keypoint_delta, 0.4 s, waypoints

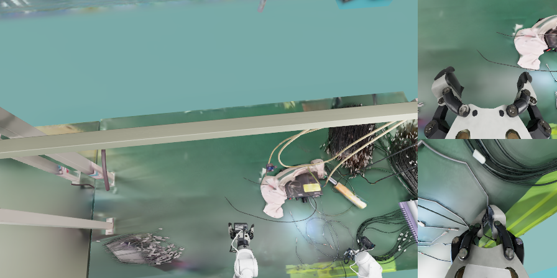R 875 1615 -100, 19 97 17, 66 0 -75, 2. L 178 1405 57, 1 58 82, 100 -3 1, 120. Camera 1628, 0 93 38, 100 0 0

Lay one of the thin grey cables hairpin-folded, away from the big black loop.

R500489501503500496497500503
